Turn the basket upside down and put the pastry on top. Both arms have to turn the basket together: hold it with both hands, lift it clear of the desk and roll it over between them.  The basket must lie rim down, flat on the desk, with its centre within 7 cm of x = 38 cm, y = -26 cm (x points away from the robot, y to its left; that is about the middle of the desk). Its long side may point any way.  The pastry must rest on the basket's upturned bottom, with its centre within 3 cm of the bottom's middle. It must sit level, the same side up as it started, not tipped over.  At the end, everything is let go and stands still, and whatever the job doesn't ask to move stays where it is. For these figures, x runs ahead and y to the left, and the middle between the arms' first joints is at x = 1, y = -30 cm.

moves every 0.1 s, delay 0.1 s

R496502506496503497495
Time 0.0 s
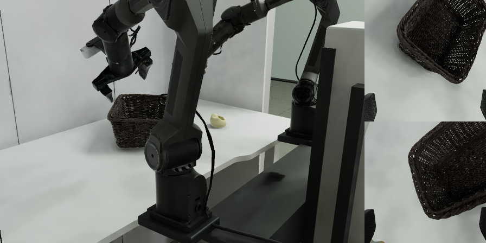C519 R497565550428565474525558577100 L464565508503576565576456548100

R491504511492505493495
R488505516488508490491
R487505519487509489493
R489507522487510488490
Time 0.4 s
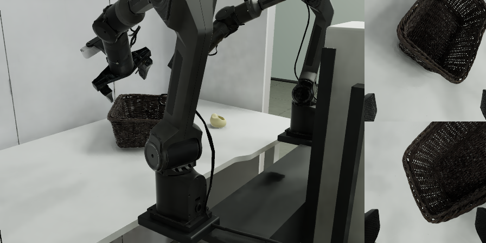C519 R493567555432568473537564568089 L464565508503576565576456548100

R490509523487510487493
R492510524487511487490
R493511525487511486493
R495512526488512486490
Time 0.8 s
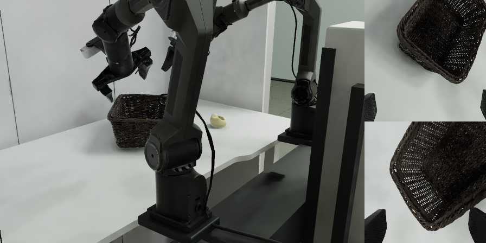C519 R490571562438572470552567554077 L464565508503576565576456548100

R496512527488512486493
R498513527489512486489
R499514527489513486492
R501515527490513485490
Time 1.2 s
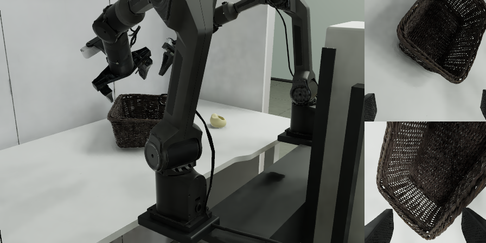C519 R489576571446578468571562533062 L464565508503576565576456548100

R503515528490513485493
R504514526491512486500
R505512523492511488500
R505510519494509490500
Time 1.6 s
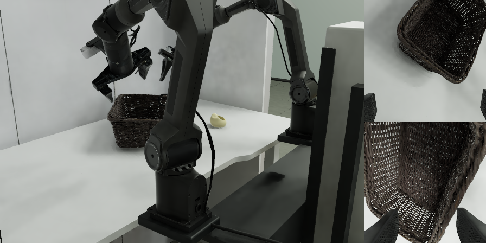C519 R489582580454582467584553515055 L464565508503576565576456548100

R504505512496506494500
R504504510497504495500
R503503510498504495500
R503503510498504495500
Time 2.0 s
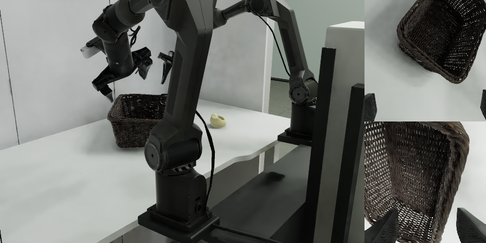C519 R490584583457584466588548508055 L464565508503576565576456548100

R504503509498504495500
R504503509498504496500
R504503509498504496500
R503503509498503496500
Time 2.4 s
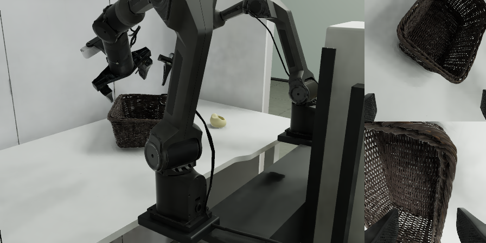C519 R491586586460585465590543502055 L464565508503576565576456548100

R503501507499502497500
R502500504
R502498502
R501498502
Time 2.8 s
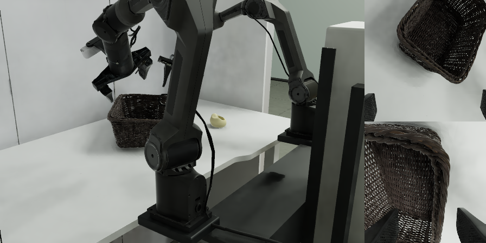C519 R491587587461585465591541499055 L464565508503576565576456548100

R501498502
R501498502
R501498501
R501499501
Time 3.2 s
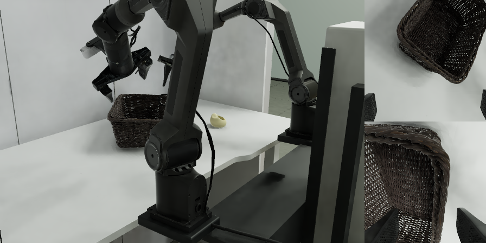C519 R491587587461585465591541500055 L464565508503576565576456548100

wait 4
R498511498
R496521496
R496525495
R495524495
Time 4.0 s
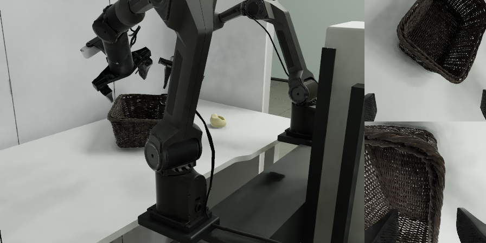C519 R492589587463586465592540500055 L464565508503576565576456548100

R493520493
R492516493
R493514493
R495510495
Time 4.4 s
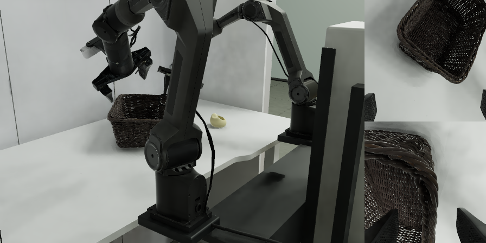C519 R491596587463586465592539500055 L464565508503576565576456548100

R495509495
R495509495
R495510494
R495511494
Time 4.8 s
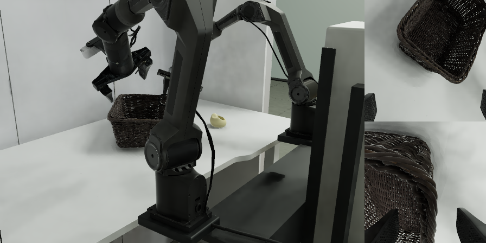C519 R491598586463586465592540500055 L464565508503576565576456548100

R495509494
R496506495500500501460
R496504495500500501460
R496503496500500502460
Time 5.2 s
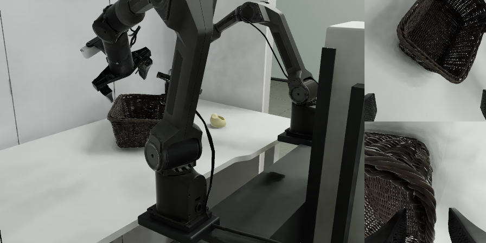C519 R490600586463586466592540500020 L464565508503576565576456548100

R497503496499500501480
R497503496499500501485
R498502496500500501485
R498502496500500501485
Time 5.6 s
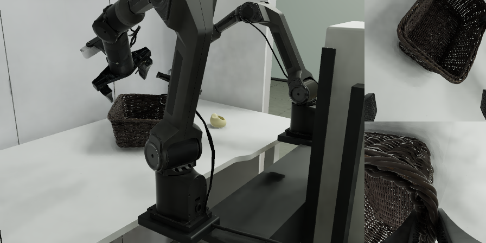C519 R490600586462586465591540500015 L464565508503576565576456548100

R499502497
R500502498
R501501498
R501501499
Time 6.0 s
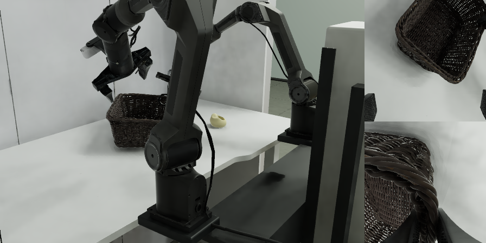C519 R489600585461585466591541499015 L464565508503576565576456548100

R501501499
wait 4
R502501492498500499506 L495498514499505501493
R503501485496500499500 L489497528499510502493
R503501483496500499500 L489496529499511502500
R503501480495500499500 L489497531499513503490
R505501476494500499500 L489499535499514502490
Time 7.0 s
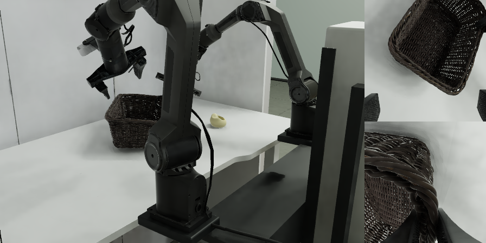C519 R489600582460585465591542498015 L460566517508578563581458541088

R505501475493500499500 L489500536500515502495
R506501473493500499500 L490504537500516503489
R506500472493500499500 L491506538500517503489
R505500473493500499500 L492507537501516502495
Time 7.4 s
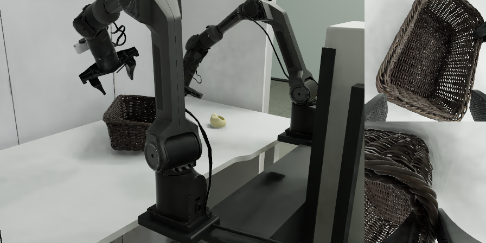C519 R490600575460583461591542495015 L455568527515579560587460530076

R505500471492500500500 L493511536501517502487
R505500470492500500500 L494514536501518502488
R505499471493500500500 L496514533501517501494
R505499469493500500500 L498518531501517501493
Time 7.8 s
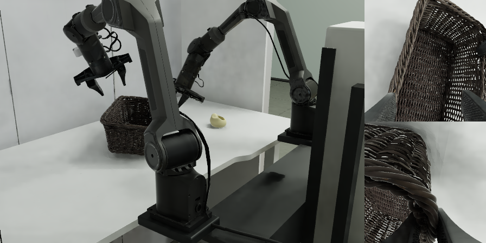C519 R491601566459580455591541491015 L450574539523579556592463515062

R505499467492500501500 L499521531502517501494
R504498470493500501500 L500519527502516501500
R504498468492500501500 L502522526502516501500
R504497465491500501500 L503524525503517501500
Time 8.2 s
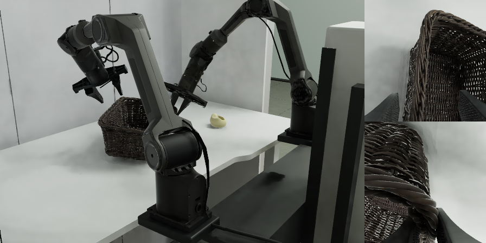C519 R492601555459576450590541487015 L448583549531580552593464499056

R503497475494500501500 L504515517503513500500
R501496487497500501500 L508516512502508500500
R499495497 L510516510502504500500
R498495501 L510514510502502500500
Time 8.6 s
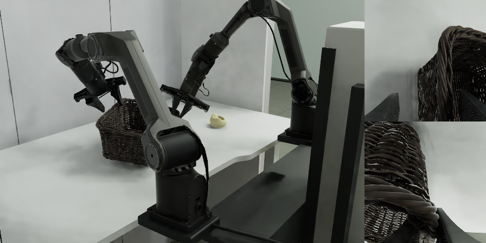C519 R493601547459573445590540485015 L448592553537580548593464488056

R498495501 L509514510
R498496501 L507513509
R498496501 L506510508
R499496501 L506508507
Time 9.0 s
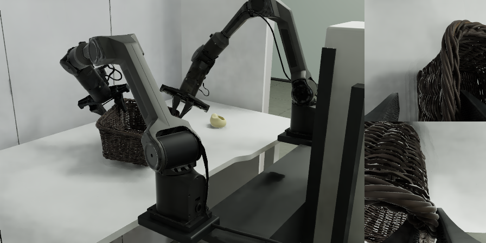C519 R493601547459573445590540485015 L450598555538580547592464487056

R499496501 L505503506
R499496501 L505503506
R498496501 L505503506
R498497501 L505505507
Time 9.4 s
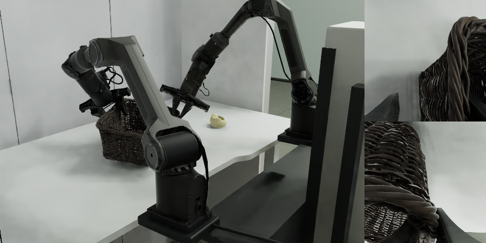C519 R493601547459573445590540485015 L451600555538580547592464487056

R499497501 L506505506
R499497501 L506504506
R499498501500500501490 L507503505501501499460
R499498501 L507502504501501499460
